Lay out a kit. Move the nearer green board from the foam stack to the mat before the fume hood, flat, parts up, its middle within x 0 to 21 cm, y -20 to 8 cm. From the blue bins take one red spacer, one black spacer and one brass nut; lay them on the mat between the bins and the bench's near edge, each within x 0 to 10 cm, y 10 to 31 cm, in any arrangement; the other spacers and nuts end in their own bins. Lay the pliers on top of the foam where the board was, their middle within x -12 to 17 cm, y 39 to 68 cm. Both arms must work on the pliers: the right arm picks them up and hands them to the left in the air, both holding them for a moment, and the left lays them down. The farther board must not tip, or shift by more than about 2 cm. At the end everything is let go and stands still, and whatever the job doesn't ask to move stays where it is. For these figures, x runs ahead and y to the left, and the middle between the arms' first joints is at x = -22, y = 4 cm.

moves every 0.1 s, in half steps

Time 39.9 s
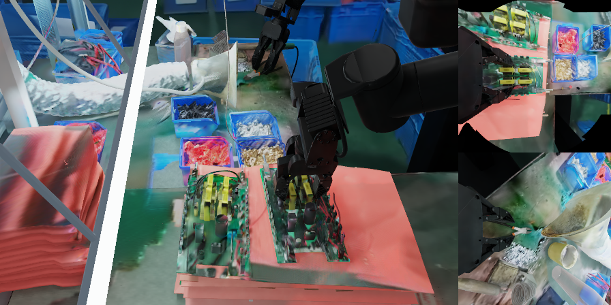C540 R527700587463587466432500574038e623609633 L535664404498597526600500506056e615568383

R498496498 L500500500500500500460
R498496498 L500500500500500500460
R498496498 L500500500500500500460
R496496498
R496496500
R498496500
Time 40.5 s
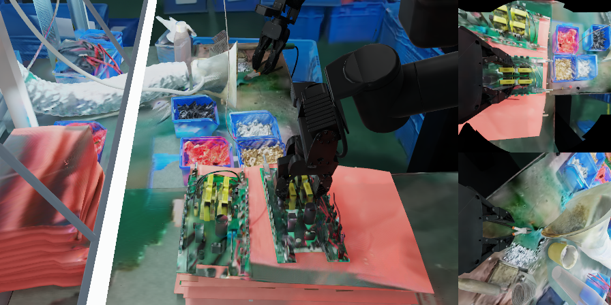C540 R527699587463587466432500574038e623609633 L535664404499596526600500505056e615568383

hold
hold
hold
hold
R508484506 L502478500
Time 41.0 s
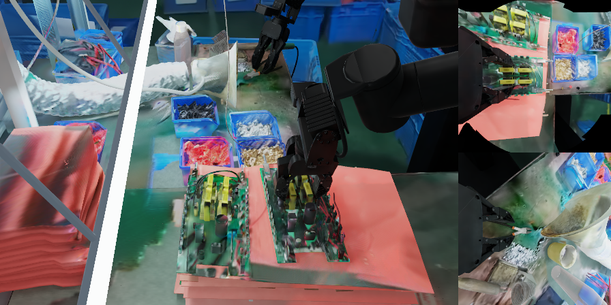C540 R527698587463586466432500574038e623607634 L536664404499597526600499505056e615567383

R514466513 L504458498
R519452521 L496436500
R525448525 L494426504
R525446525502490498490 L493436528
